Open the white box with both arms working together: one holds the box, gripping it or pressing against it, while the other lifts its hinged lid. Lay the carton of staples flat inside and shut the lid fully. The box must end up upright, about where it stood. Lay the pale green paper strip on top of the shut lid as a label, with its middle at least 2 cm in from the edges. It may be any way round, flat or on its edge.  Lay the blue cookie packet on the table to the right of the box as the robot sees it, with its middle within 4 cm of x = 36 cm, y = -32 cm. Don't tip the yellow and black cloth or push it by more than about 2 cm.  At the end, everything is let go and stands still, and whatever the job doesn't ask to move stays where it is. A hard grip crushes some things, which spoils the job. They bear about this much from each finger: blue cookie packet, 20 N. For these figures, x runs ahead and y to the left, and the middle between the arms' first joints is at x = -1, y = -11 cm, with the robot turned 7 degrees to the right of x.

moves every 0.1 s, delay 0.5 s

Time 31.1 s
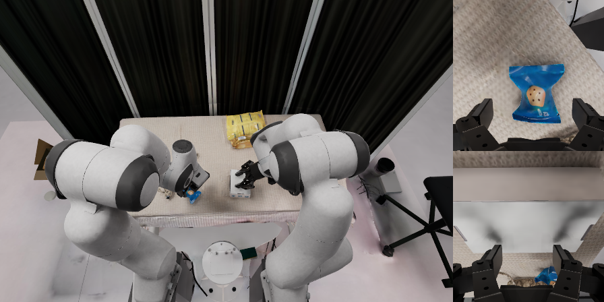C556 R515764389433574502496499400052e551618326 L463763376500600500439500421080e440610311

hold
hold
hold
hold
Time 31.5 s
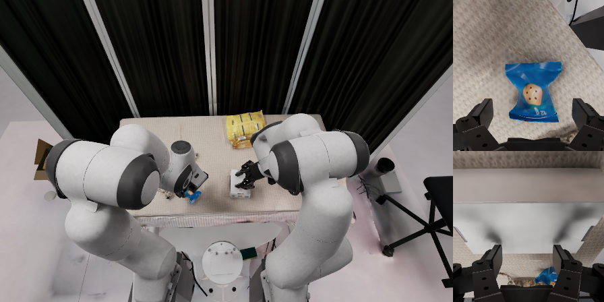C556 R515764389433574502496499400052e551618326 L462763376500600500439500421080e440610312

R511493499 L498509500
R522485498 L496519500500499500500
R530478497 L497524500
R528477495 L499521501
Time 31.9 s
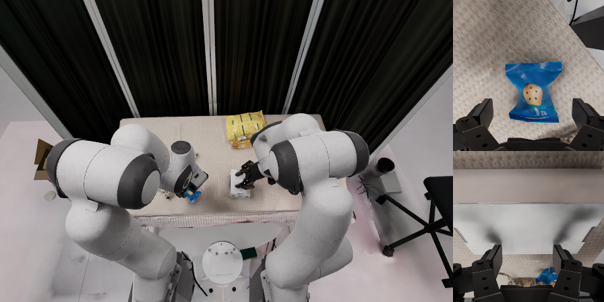C556 R515764389433574502496499400052e551618326 L462763376500600500439500421080e440610313

R525481495 L501517501
R525481495 L501517500
R527480495 L500511500
R527479494 L500503501
R526480494 L500497501500500499481
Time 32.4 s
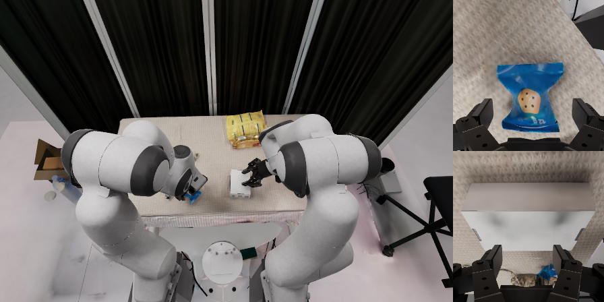C556 R525758390433574503496500400052e556615321 L461771376499600500439500421080e444613322

R526481495 L500498500499500499481
R526481495 L499499499499500500484
R526480495 L500499500500500500494
R527479495
